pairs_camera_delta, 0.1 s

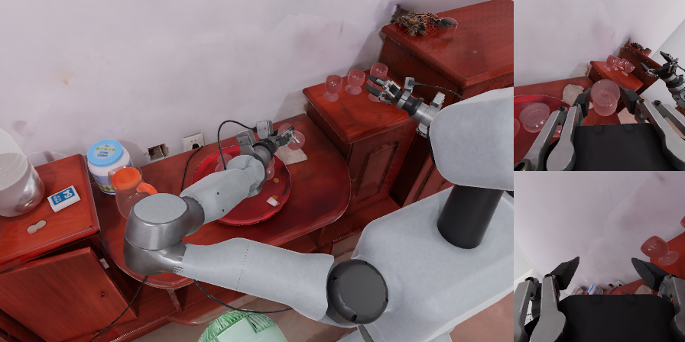R 370 -303 1212, -81 -53 24, 21 11 97, 93. L 91 -131 1154, 42 -44 79, 84 -13 -52, 51. Camera 1053, 0 -65 -76

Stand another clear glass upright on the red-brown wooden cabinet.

R: position x=-39 y=+17 z=-20 rotation rx=-2.9 ry=-12.4 rz=+6.0 grip=+1 | L: position x=+17 y=-38 z=-4 rotation rx=+5.9 ry=+10.6 rz=-9.7 grip=-17
